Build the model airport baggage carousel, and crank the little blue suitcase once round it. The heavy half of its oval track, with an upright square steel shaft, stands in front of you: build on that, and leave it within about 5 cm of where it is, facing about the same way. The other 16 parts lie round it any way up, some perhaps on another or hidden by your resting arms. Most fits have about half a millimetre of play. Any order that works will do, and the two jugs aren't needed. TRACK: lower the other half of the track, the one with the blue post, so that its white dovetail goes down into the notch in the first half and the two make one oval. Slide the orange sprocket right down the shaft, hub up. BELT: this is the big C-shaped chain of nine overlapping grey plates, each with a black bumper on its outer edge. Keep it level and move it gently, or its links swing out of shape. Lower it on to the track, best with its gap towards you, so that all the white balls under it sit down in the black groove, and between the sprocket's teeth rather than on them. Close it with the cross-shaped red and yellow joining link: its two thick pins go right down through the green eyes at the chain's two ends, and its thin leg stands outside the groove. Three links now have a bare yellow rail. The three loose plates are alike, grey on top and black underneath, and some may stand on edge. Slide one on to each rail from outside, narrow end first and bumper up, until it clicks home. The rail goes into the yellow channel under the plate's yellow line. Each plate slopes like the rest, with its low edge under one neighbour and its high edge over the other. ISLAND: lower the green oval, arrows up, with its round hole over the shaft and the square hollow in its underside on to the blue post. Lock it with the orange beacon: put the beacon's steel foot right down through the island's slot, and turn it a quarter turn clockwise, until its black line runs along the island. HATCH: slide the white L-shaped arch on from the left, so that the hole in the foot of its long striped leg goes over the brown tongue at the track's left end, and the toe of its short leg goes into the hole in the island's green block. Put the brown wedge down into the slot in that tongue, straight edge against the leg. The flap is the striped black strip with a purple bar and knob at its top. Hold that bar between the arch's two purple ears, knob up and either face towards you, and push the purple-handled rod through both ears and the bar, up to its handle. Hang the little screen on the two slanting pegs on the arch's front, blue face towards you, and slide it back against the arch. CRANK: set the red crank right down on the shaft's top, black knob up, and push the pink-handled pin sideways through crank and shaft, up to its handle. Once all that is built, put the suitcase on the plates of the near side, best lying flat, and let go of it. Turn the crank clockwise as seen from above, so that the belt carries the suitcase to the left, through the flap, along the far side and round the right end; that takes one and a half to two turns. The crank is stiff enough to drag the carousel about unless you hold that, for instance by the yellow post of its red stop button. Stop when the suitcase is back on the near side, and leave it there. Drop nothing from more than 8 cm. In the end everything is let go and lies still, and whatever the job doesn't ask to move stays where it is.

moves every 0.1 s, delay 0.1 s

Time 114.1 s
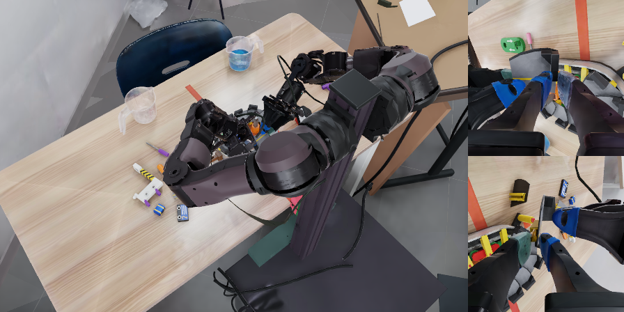C558 R523735417447563443438425475008e600688436 L517737409560579512426560470006e480686350

R500500500500500500514
R500500500500500500512
R500500500500500500508
L500502497
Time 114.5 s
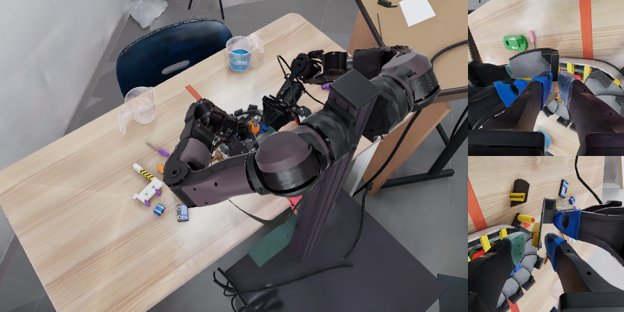C558 R523735417447563443438425475018e600688436 L517736410561578514427562470006e480686350

L500502498
L500502498
R504496503
R506493506
R508490511
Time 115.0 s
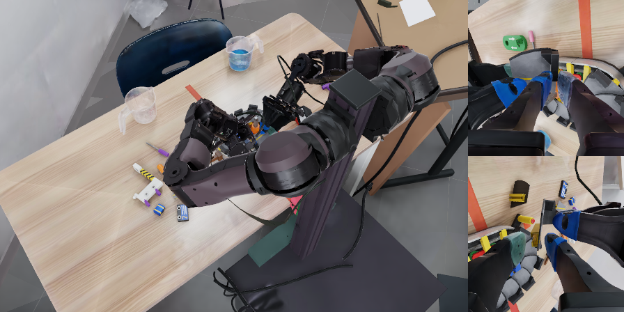C558 R524734417448563442438426475018e601687437 L517736409560579514427561470006e480686350

R509488513
R510485516
R512483518
R507488513
